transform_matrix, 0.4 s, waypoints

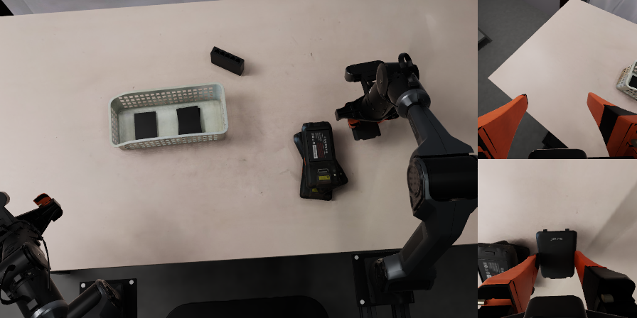R 348 -306 68, -1 1 -100, 10 -100 -1, 59. L 179 424 173, 51 36 -78, 58 -82 0, 100. Camera 2 17 1105, 26 -3 -96, -10 -99 0
right matrix: 0.995 0.096 -0.013 0.348 0.096 -0.995 0.008 -0.306 -0.012 -0.010 -1.000 0.068; gripper: 0.059
left matrix: 0.641 0.575 0.508 0.179 0.452 -0.818 0.356 0.424 0.620 0.001 -0.784 0.173; gripper: 0.100

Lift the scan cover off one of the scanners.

right matrix: 0.990 0.138 -0.008 0.351 0.138 -0.990 -0.002 -0.312 -0.008 0.000 -1.000 0.014; gripper: 0.039
left matrix: 0.651 0.603 0.460 0.175 0.494 -0.797 0.346 0.433 0.576 0.002 -0.818 0.170
